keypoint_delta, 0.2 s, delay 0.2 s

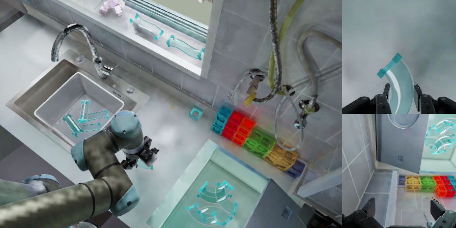R 316 527 40, 30 87 38, -82 3 57, 88. L -120 903 292, 1 100 0, -62 0 -78, 39. Camera 1156, 0 88 47, 100 0 0

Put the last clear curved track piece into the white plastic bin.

L500469500525499531477499470
